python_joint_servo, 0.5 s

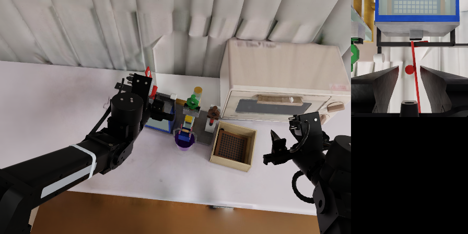R joints -14 58 34 -8 -26 -15, 328 -244 252, 83 24 -50, -27 96 0, 48. L joints -26 92 45 24 -9 -2, 437 92 216, 88 -21 -43, 23 97 0, 34. Camera 38 2 822, 48 3 -87, 6 -100 0
right.servo_j([-0.241, 1.008, 0.595, -0.144, -0.447, -0.254])
right.gripper.move(0.048)
left.servo_j([-0.452, 1.611, 0.784, 0.427, -0.163, -0.037])
left.gripper.move(0.034)

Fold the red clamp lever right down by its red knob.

left.servo_j([-0.451, 1.612, 0.785, 0.427, -0.162, -0.036])
left.gripper.move(0.000)
